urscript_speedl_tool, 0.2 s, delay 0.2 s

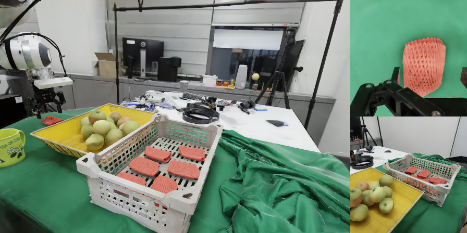R -564 297 746, 4 100 1, -45 3 -89, 86. Camera 357, 2 34 94, 100 -5 0

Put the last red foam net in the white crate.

speedl(in_tool([-0.001, -0.001, 0.031, 0.01, 0.00, 0.00]), a=5)
rq_move(5)
